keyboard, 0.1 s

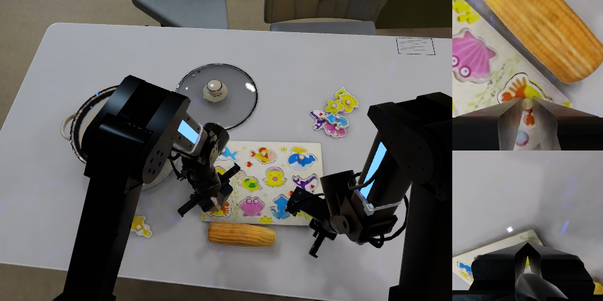R 173 827 241, -10 95 29, -54 19 -82, 0. L -66 830 275, 16 96 -22, -77 -1 -64, 11. Camera 850, -5 89 46, 100 6 0

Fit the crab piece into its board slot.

L> a1 r1 s4 k1 z13
